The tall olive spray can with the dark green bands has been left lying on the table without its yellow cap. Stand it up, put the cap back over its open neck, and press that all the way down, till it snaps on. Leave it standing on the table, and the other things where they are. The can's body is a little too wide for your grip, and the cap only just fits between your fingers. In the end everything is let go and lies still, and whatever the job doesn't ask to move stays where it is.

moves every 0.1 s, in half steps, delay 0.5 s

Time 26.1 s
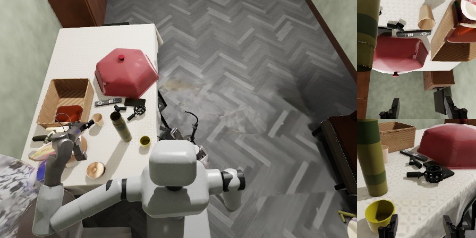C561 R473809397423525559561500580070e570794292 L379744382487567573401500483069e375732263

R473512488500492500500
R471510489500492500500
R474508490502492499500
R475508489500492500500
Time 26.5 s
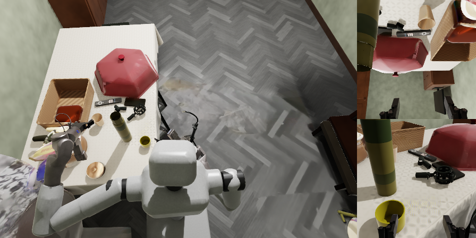C561 R468810394420525554556500583070e569794293 L379744382487567573401500483069e375732263

R476508491500494500500
R479508492501496502500
R482506493501496502500
R485508496500496500500
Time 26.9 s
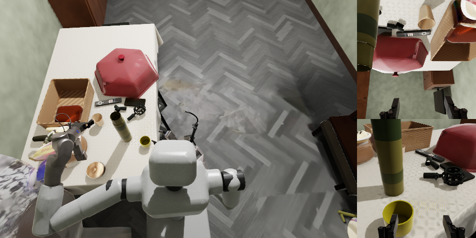C561 R463812391417525550552500586070e568795295 L379744382487567573401500483069e375732263

R486508497
R486508497500496500500e503500516
R486508497e503500516
R490506498502496499500
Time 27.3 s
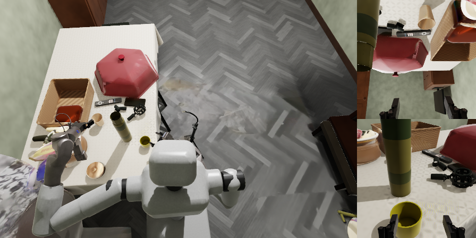C561 R459814390415524547549500587070e567795296 L379744382487567573401500483069e375732263

R492508497
R492506497
R490506498500498500500
R490504498
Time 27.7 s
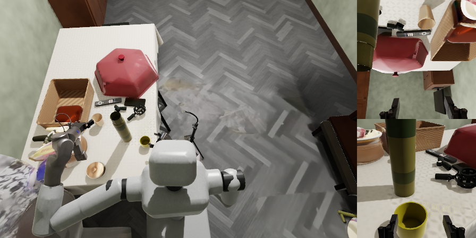C561 R456815389414524545547500588070e566795298 L379744382487567573401500483069e375732263

R491504500500496500500
R490504498
R491504500
R490504498
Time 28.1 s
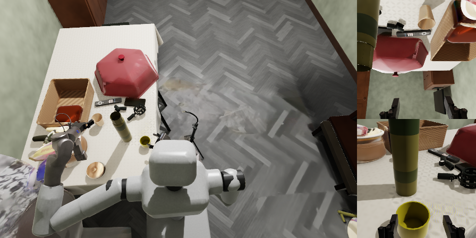C561 R455817388414524544546500589070e566795299 L379744382487567573401500483069e375732263

R491506500500498500500e504500514
R491504500e505500515
R493506499
R495504498
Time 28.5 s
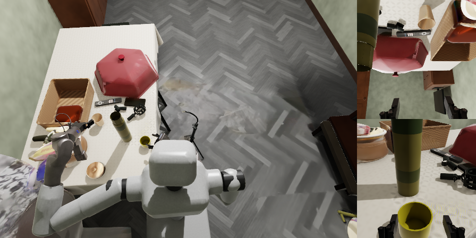C561 R453818388413524543544500590070e566795301 L379744382487567573401500483069e375732263

hold
hold
hold
hold
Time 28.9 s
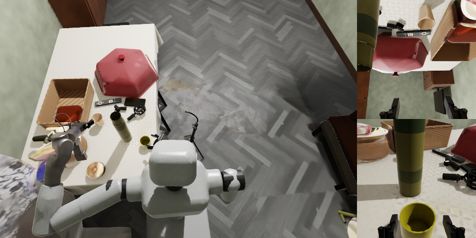C561 R452819388412524542543500590070e566795302 L379744382487567573401500483069e375732263

R487520506500498500500
R478538510
R484532507
R485526506
R484526509
R485528506e493500525
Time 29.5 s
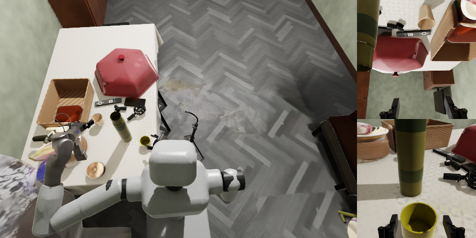C561 R450820388412524542543500590070e565795303 L379744382487567573401500483069e375732263

R487520506e500498524
R491518504
R493516505
R493512503
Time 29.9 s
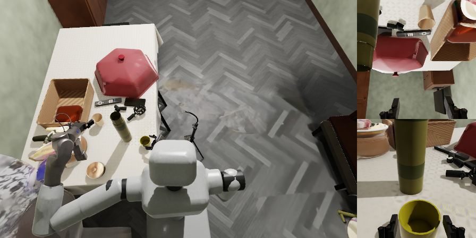C561 R447826390412524541542500591070e562796306 L379744382487567573401500483069e375732263

R493512503
R493512503
R495512504e503498521
R496506502502500499460e507498516
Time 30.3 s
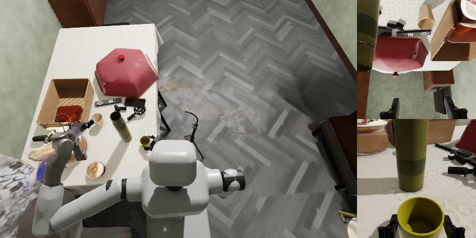C561 R445830391412524541542500591070e560796309 L379744382487567573401500483069e375732263

R500504500502498499460
R502504499500498500460
R504506500499500498460
R504504500499500498460
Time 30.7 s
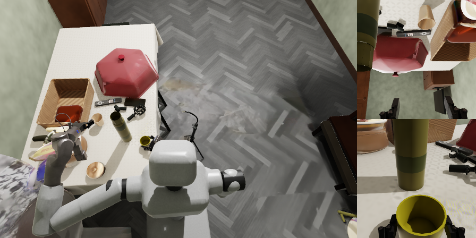C561 R443832391412524541543501590070e559795310 L379744382487567573401500483069e375732263

R504504500
R502504499
R502504499
R502504499
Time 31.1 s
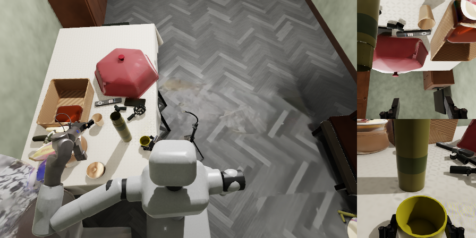C561 R443832391412523541542500591069e560795312 L379744382487567573401500483069e375732263

R502504499
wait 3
R501472502505500498490
R501442502513500494490
R496424502526500495490
R491422500535500496490
R491436500538498492490
R491440500537498490490
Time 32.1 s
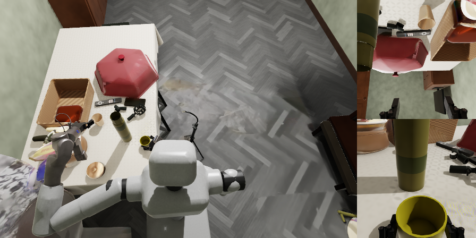C561 R444832391412525541542498591069e561795312 L379744382487567573401500483069e375732263

R491440504538500492490
R490440502538498492490
R489444500538498492490
R492444501538498492490
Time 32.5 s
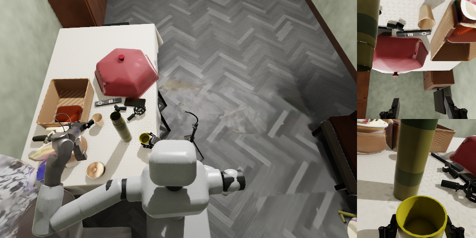C561 R444820392414522546541476588069e564795313 L379744382487567573401500483069e375732263

R491448500538498492490
R491448504538498492490
R490450502538498492490
R490448502538500492490
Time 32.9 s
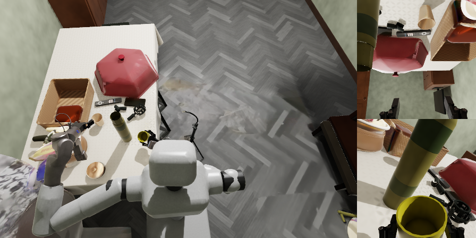C561 R443811393416516551538450578069e566794315 L379744382487567573401500483069e375732263

R491452500537498490490
R489450500537498490490
R490452502540498491490
R489452500538498492490
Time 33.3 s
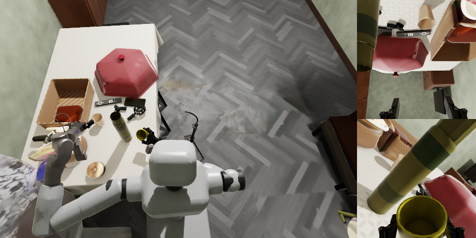C561 R442803394416509554533429562069e568793319 L379744382487567573401500483069e375732263

R492456501537498490490
R492456501537498490490
R489454500538498492490
R488456499538498492490
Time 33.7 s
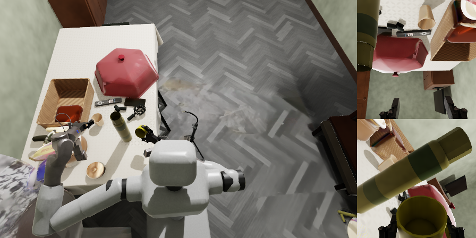C561 R441795395417501555526412540069e569792323 L379744382487567573401500483069e375732263

R489460500537498490490
R491460500537498490490
R491460500537498490490
R489462500537498490490
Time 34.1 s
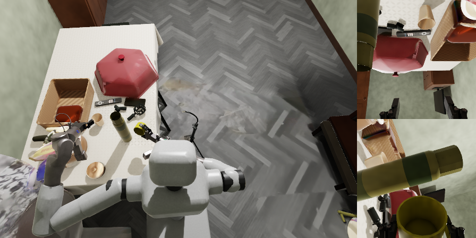C561 R441789396416493554518403516069e570790328 L379744382487567573401500483069e375732263

R489462500539498489490
R489462500539498489490
R491462500537498490490
R489462500537498490490
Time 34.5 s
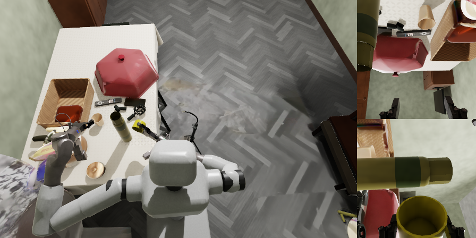C561 R440782396415486552510401490069e571788333 L379744382487567573401500483069e375732263

R489464500537498490490
R489464500536498488490
R489464500536498488490
R489464500537498490490
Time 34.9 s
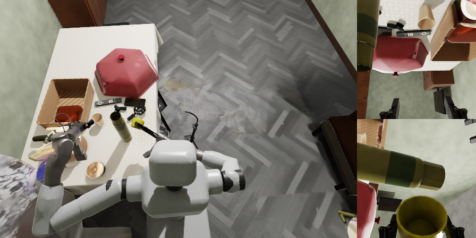C561 R438776397414480547501407464069e571784339 L379744382487567573401500483069e375732263

R488466499539496489490
R488466499538496488490
R489466500536498488490
R488466499537498490490
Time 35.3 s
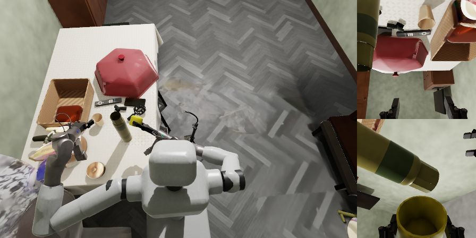C561 R437771398412476541494420441069e571781344 L379744382487567573401500483069e375732263

R488468499537498490490
R487468499536498488490
R487468499538498488490
R487468499539498489490
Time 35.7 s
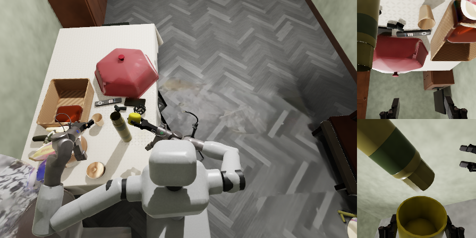C561 R435765399410474534488439422069e571776350 L379744382487567573401500483069e375732263

R487468499537500490490
R484468498536498488490
R482466495536498488490
R481466495538498488490
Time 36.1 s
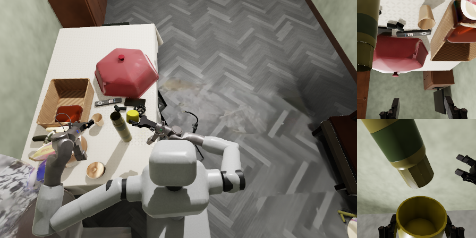C561 R434760399407473526485463408069e571771355 L379744382487567573401500483069e375732263

R486478493523498492490
R491488495506498499490
R494498492
R493498490
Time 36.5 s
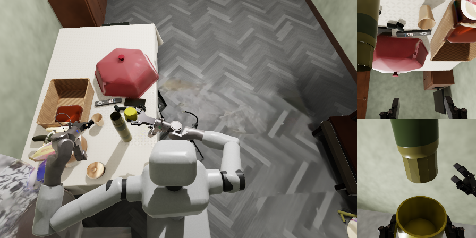C561 R432755400405475520482490402069e570766360 L379744382487567573401500483069e375732263

R493498490
R493498490
R496498491
R498498495
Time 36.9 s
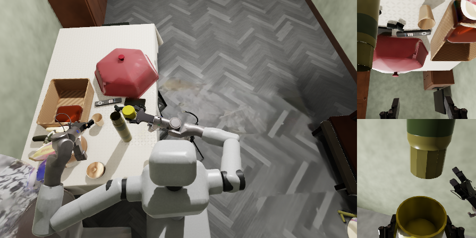C561 R431752401405476518482500402069e570762362 L379744382487567573401500483069e375732263

hold
hold
hold
hold
R470498502
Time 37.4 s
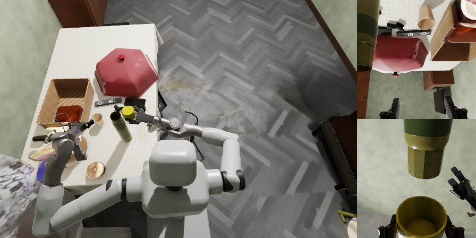C561 R430752399405476517483500402069e569762362 L379744382487567573401500483069e375732263

R441496506
R441494506
R450496506
R456500508
R459500507
R468498507
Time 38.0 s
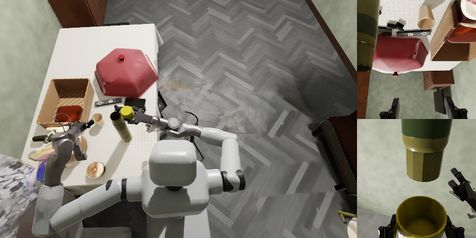C561 R425752399404476517483499401069e565763363 L379744382487567573401500483069e375732263

R480498504
R484500503
R485504505
R485504505
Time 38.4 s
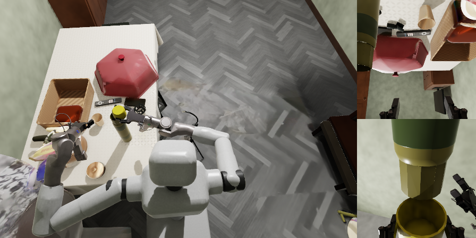C561 R415752401404476517483499401069e556762364 L379744382487567573401500483069e375732263

R486504504
R486504504
R486504504
R492502501
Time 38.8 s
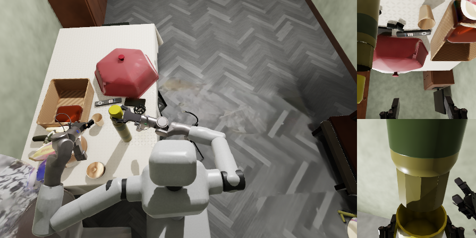C561 R412752401404476517483499401069e551762364 L379744382487567573401500483069e375732263

hold
hold
hold
hold
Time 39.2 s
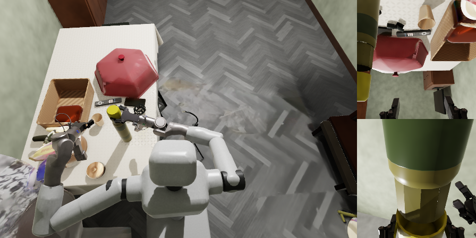C561 R409753401404476517483499401069e548762364 L379744382487567573401500483069e375732263

hold
R500508504
R501516506
R499522503
R500524500
R499516498
R499516498
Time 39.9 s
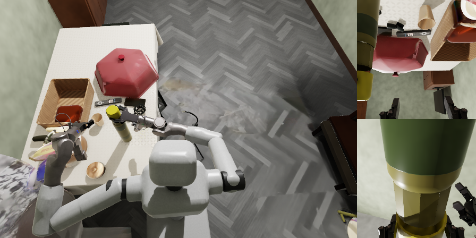C561 R408753402405475517483500402069e547762363 L379744382487567573401500483069e375732263

R499520498
R499516498
R500516500
R500518500
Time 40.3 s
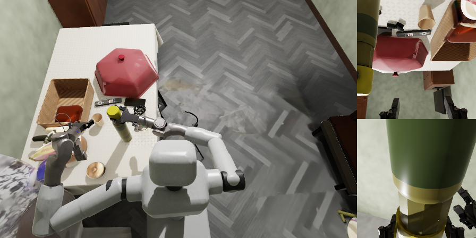C561 R408757402405475517483500402069e546763363 L379744382487567573401500483069e375732263

R499518498
R499518498
R501518497
R502516499
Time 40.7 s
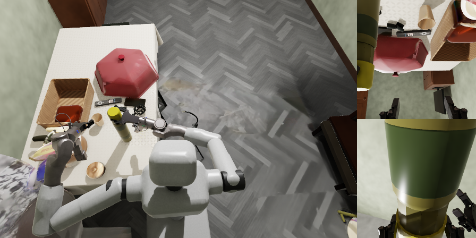C561 R408759402405475517483500402069e546763362 L379744382487567573401500483069e375732263

R499516498
R499518498
R499518498
R500520500
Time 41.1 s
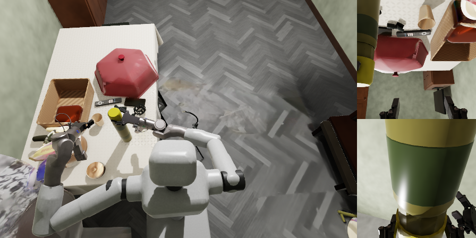C561 R409762402405475517483500402069e545764362 L379744382487567573401500483069e375732263

R501528502e496498500
R501526502e496496502
R499516498
R500514500
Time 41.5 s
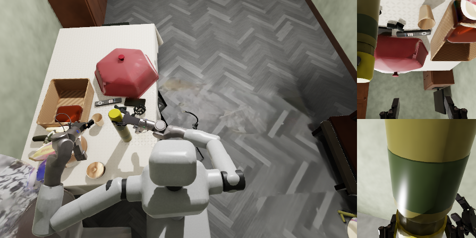C561 R408764402405475517483500401069e545765361 L379744382487567573401500483069e375732263

R500514500
R501518502
R501524502
R501522502
